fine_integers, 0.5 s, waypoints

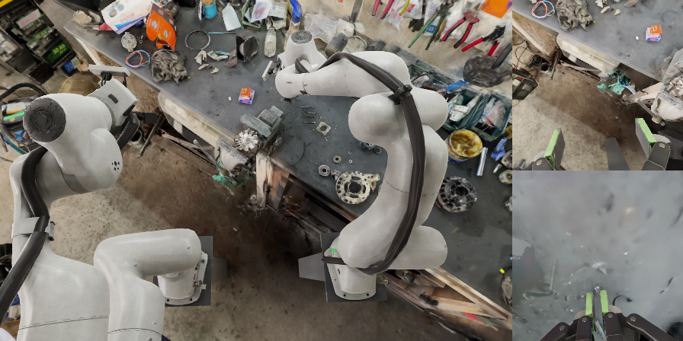R 642 -127 33, -1 0 -100, 94 -34 -1, 11. L 354 354 401, 50 -1 -87, -2 -100 0, 87. Camera -45 32 1088, 33 0 -94, -3 -100 -1
64203,-12688,3266,-25704,-17973,178,1069,35356,35374,40079,30339,-315,8050,8736

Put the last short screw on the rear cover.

64450,-12719,1231,-25672,-18100,75,42,35357,35375,40079,30339,-315,8050,8745
